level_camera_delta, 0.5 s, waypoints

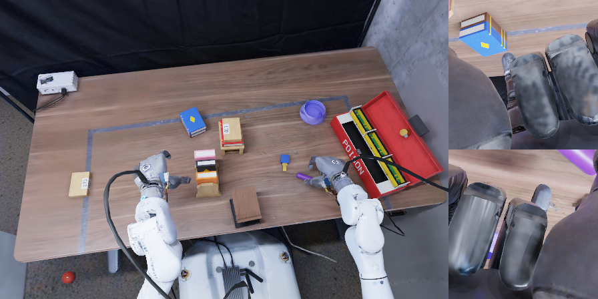R 300 993 384, -16 98 7, -38 0 -93, 44, tips -56 -138 240, -52 -192 241, -25 -147 137, -3 -149 134, 15 -155 126. L -143 840 335, 18 97 16, -69 1 72, 81, tips -84 120 227, -86 217 227, -35 153 129, -16 156 127, 5 164 120. Camera 1038, 0 90 44, 100 0 0

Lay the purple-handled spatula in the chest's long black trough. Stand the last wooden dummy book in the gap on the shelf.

R500500500500500500503t500500500i500500500 L302559484503446501503t500501500
